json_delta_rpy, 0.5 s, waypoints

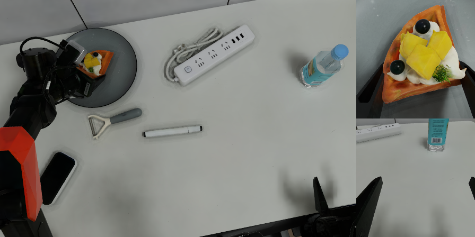R 122 -332 104, 100 -2 -9, -2 -100 -5, 94. L 511 189 24, 52 -52 -68, -71 -71 0, 74. Camera 165 19 836, 21 -4 -98, -19 -98 0

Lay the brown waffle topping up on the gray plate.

{"right": {"position": {"x": 44.8, "y": 28.7, "z": 37.7}, "rotation": {"roll": 13.7, "pitch": 12.2, "yaw": 9.2}, "grip": 0.19}, "left": {"position": {"x": -0.1, "y": 0.7, "z": 9.1}, "grip": 0.92}}
